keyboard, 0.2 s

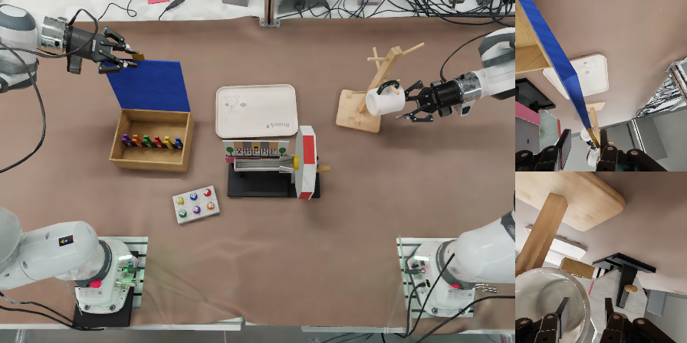R 447 891 514, -92 35 -17, 28 30 -91, 39. L -383 758 623, 85 53 5, 7 -20 98, 32. Camera 1046, -1 95 32, 100 1 0

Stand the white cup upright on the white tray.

R> x39
